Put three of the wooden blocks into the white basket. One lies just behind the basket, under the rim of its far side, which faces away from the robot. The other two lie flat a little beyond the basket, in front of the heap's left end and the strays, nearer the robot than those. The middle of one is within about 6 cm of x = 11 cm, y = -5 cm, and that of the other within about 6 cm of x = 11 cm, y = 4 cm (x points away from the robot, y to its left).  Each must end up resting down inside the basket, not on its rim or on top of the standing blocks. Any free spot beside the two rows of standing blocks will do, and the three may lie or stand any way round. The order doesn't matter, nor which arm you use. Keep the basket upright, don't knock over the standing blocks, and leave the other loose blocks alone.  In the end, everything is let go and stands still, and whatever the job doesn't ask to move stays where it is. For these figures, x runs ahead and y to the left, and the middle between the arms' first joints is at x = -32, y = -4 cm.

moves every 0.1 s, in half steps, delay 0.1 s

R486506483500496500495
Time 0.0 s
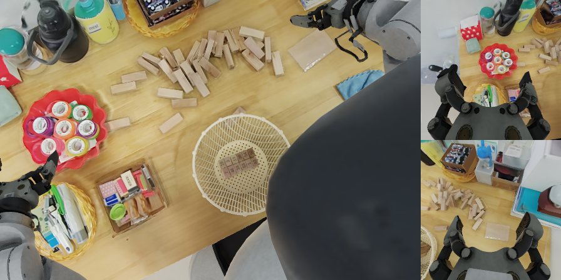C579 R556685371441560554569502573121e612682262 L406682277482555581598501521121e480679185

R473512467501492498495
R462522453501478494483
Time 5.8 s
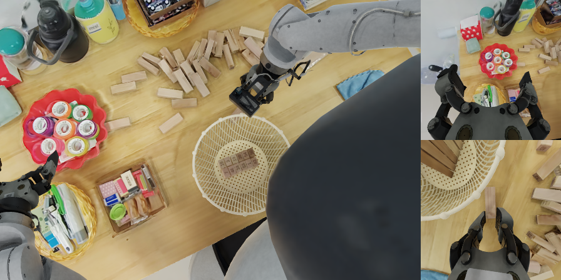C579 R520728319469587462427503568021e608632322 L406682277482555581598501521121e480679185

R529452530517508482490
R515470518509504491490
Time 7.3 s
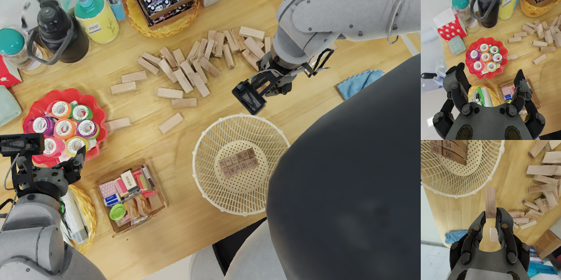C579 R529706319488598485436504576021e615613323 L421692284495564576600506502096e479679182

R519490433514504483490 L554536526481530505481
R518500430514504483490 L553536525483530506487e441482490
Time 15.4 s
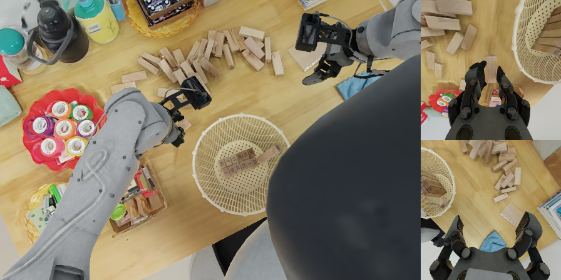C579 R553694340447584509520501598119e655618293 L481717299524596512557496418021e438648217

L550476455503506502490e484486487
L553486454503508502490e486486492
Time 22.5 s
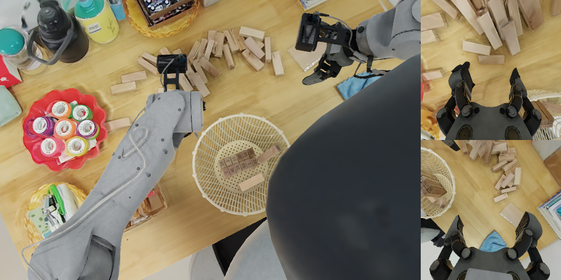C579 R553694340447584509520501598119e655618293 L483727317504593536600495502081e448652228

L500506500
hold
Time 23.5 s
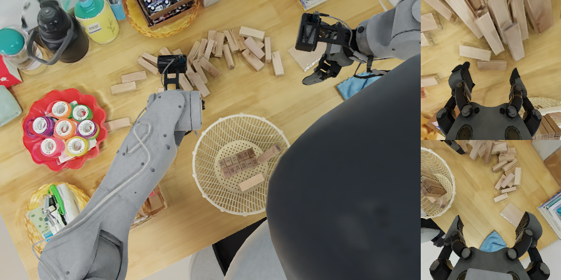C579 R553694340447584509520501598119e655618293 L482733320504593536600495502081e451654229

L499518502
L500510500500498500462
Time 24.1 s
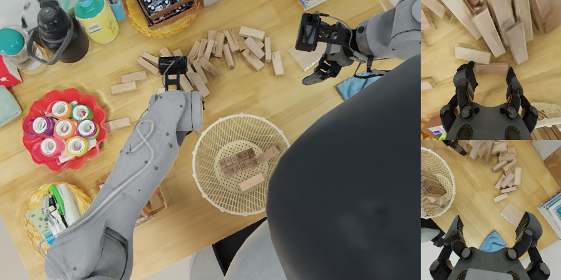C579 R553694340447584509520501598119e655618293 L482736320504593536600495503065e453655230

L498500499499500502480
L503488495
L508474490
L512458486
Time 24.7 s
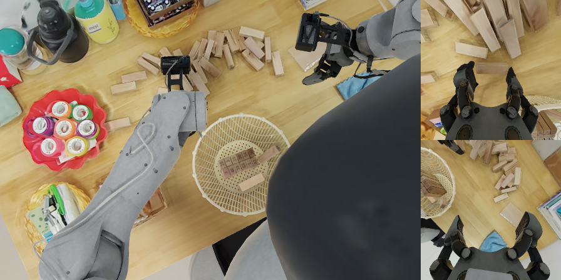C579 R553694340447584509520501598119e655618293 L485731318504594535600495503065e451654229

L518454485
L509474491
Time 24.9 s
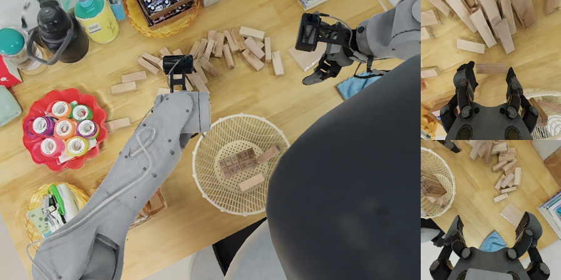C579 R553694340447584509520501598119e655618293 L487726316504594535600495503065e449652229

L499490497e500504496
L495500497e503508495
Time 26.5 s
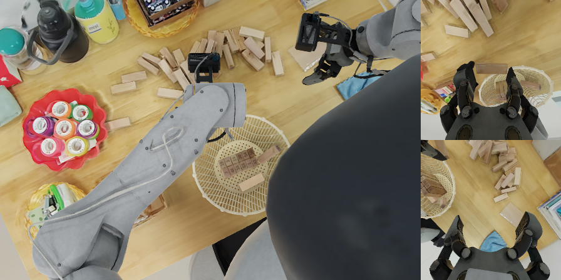C579 R553694340447584509520501598119e655618293 L501713308502597524600498500065e452647237

L555502460485506506490e521472537
L554512461487506507490e522472538
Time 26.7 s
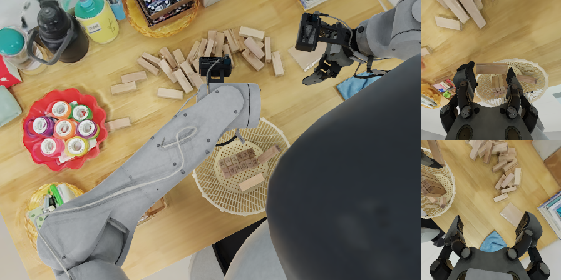C579 R553694340447584509520501598119e655618293 L506712304501598518600499498065e454645240

L545526465487506507490
L544536467485506506490
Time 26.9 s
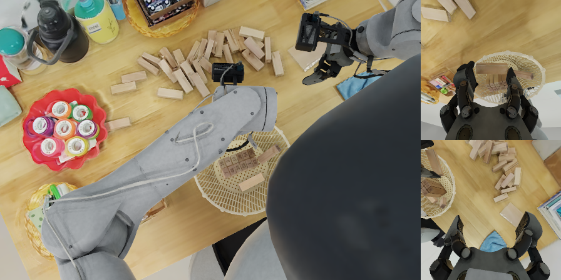C579 R553694340447584509520501598119e655618293 L511714300499599514600501496065e456643243

L536544472486506504490
L529542477489504503490e529496518
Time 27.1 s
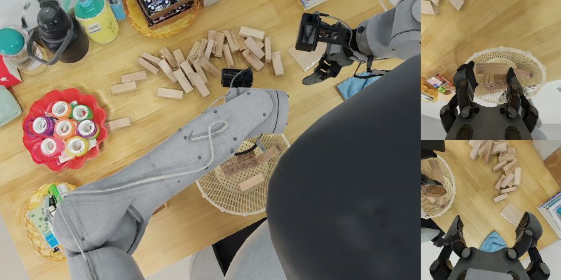C579 R553694340447584509520501598119e655618293 L515717297498600509600503494065e460644245

L519536483492502502490e520490518
L508528493
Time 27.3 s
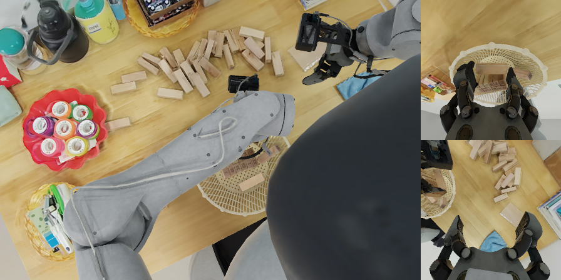C579 R553694340447584509520501598119e655618293 L518722294498600505600503493065e463644247

L506524494
L507522492497500501490
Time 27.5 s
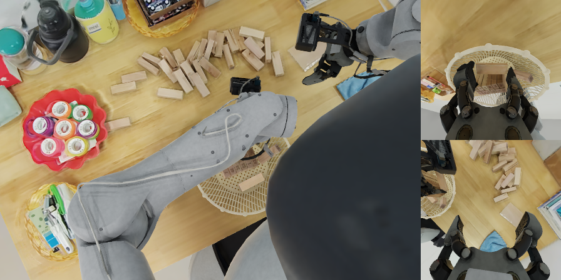C579 R553694340447584509520501598119e655618293 L519724294497600504600503492065e464644247

L507518495e510494508
L505514498e508488511
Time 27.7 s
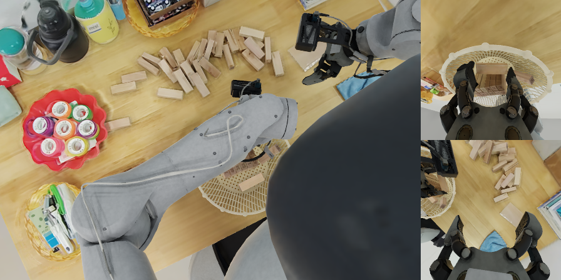C579 R553694340447584509520501598119e655618293 L520726293497600503600503492065e465644247

L500510500
L499512502
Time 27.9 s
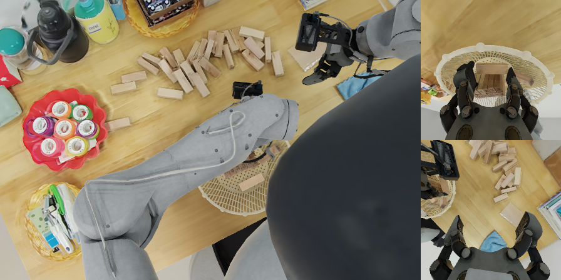C579 R553694340447584509520501598119e655618293 L520727293497600503600503492065e465644248

L501514498
L502516497
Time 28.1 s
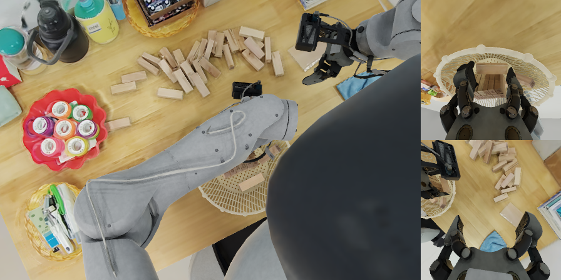C579 R553694340447584509520501598119e655618293 L520728293497600503600503492065e465644248

L503510499500502500514
L502504501502502501512
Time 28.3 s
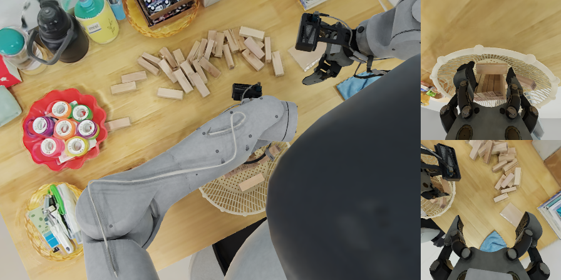C579 R553694340447584509520501598119e655618293 L520730293497600503600503492065e466644248

L502500501502500501509
hold
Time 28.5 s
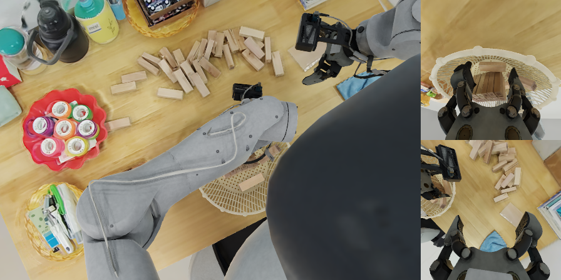C579 R553694340447584509520501598119e655618293 L520730293497600503600504492075e466645248

hold
hold
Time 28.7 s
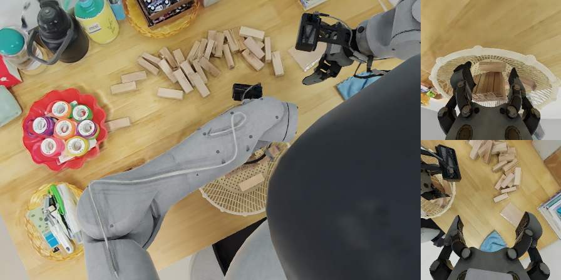C579 R553694340447584509520501598119e655618293 L520730293497600504600504492076e466644248

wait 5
L495488504
L492474507
L481452510505502498500
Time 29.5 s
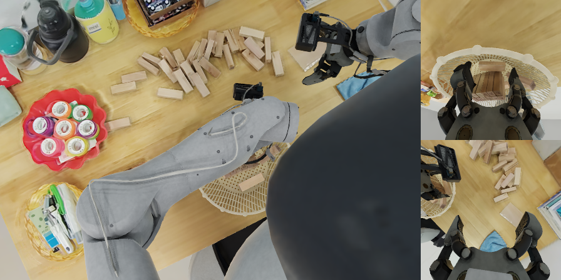C579 R553694340447584509520501598119e655618293 L520728293497600504600504491076e465644248

L470438513511504497500
L456434510515506494500
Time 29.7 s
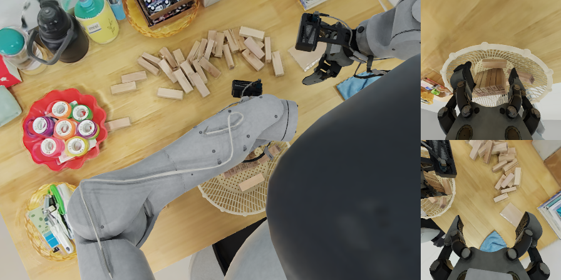C579 R553694340447584509520501598119e655618293 L519724294497600506599503490076e462641248

L446438502517506494500
L443450496520506493500e419468457
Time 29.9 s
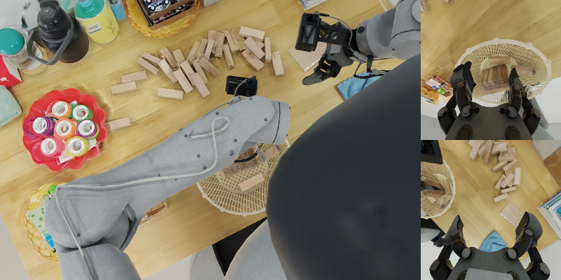C579 R553694340447584509520501598119e655618293 L514717294500599511599502488076e455638246

L444458489517506494500e424472451
L444464482515506494500
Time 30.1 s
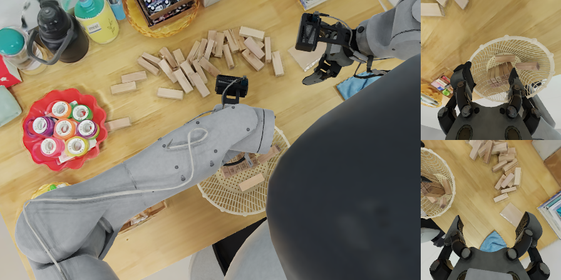C579 R553694340447584509520501598119e655618293 L509713294503598518599500486076e448635241

L444464480515506494500
L446464477510504499519
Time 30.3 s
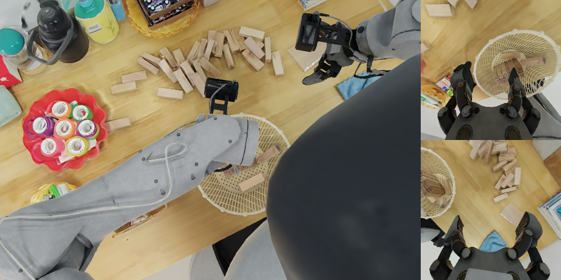C579 R553694340447584509520501598119e655618293 L504709292505597523599499484076e441633236

L446464477504500500519
L448462478503500499527
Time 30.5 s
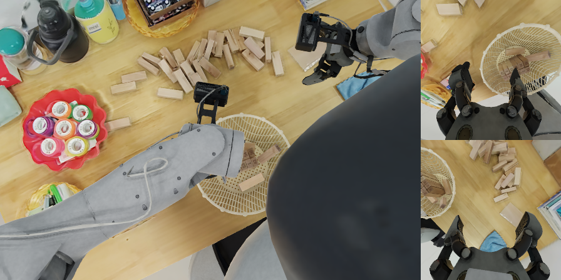C579 R553694340447584509520501598119e655618293 L499706289506597526598499483087e436631230

L446462477500500500516
L450464479500500500521
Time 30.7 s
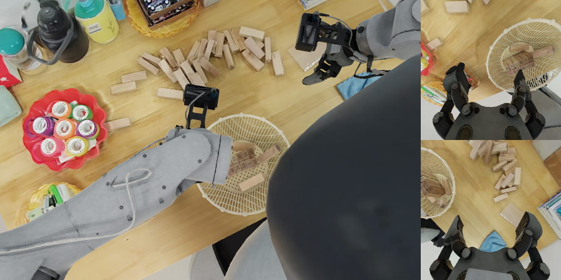C579 R553694340447584509520501598119e655618293 L494703287506596526598499482103e432629226

L454466484500498500514
L472480489500498500509
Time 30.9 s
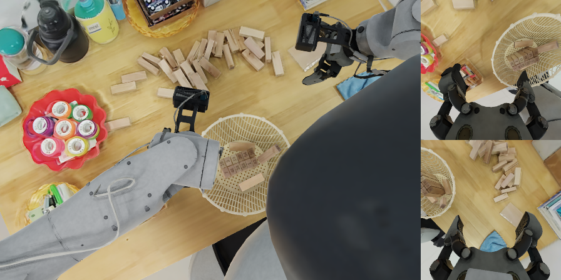C579 R553694340447584509520501598119e655618293 L489699285506596526598498482115e429626222

L489492499
hold
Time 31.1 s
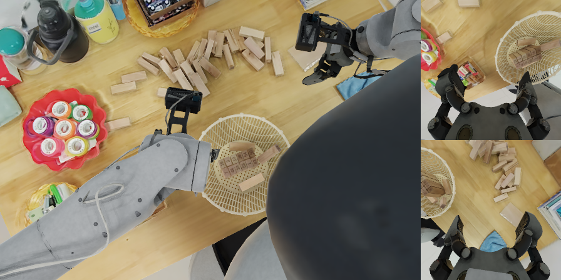C579 R553694340447584509520501598119e655618293 L487698284506596526599499483120e428625219

hold
hold
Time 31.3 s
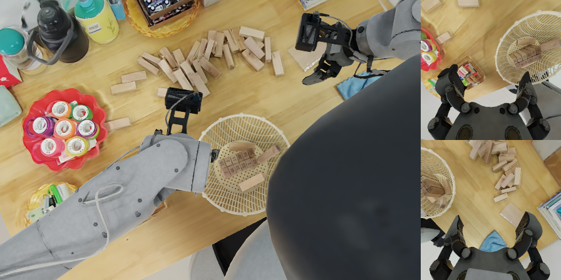C579 R553694340447584509520501598119e655618293 L487698284506596526599499483120e428625219

hold
hold
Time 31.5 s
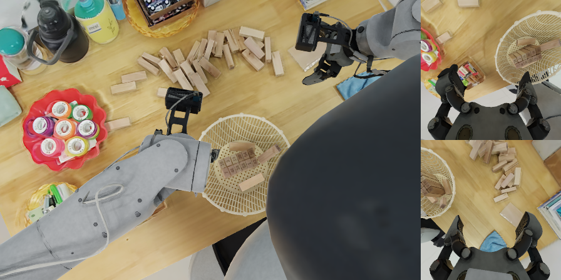C579 R553694340447584509520501598119e655618293 L487698284506596526598498483120e428625219

hold
hold
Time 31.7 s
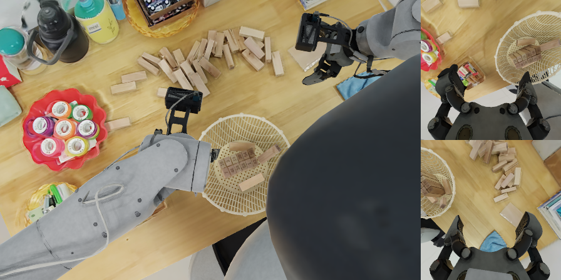C579 R553694340447584509520501598119e655618293 L487698284506596526598498483120e428625219

hold
hold
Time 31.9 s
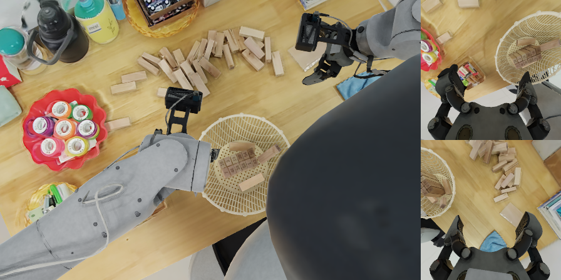C579 R553694340447584509520501598119e655618293 L487698284506596526598498483120e428625219

hold
hold
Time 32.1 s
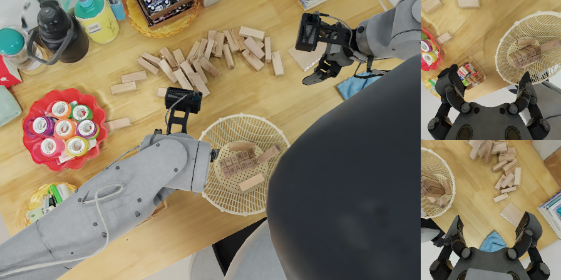C579 R553694340447584509520501598119e655618293 L487698284506596526599499483120e428625219

hold
hold
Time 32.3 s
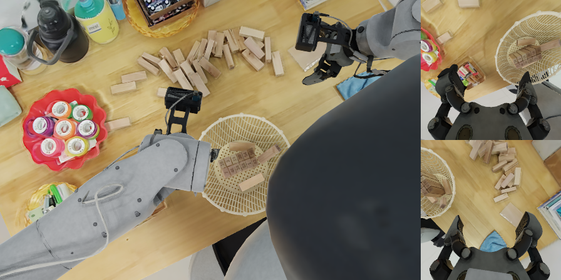C579 R553694340447584509520501598119e655618293 L487698284506596526599499483120e428625219

done
